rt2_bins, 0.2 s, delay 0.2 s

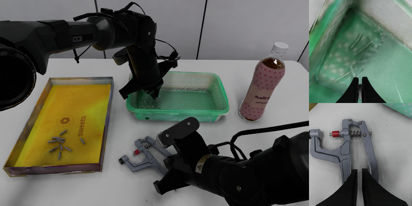R 261 -36 36, 56 40 -72, 58 -81 0, 4. L 458 4 66, 26 -17 -95, 50 -82 28, 3. Camera 15 2 445, 73 0 -68, 1 -100 1

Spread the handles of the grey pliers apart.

0 129 128 119 128 128 128 245 128 130 136 128 128 128 210
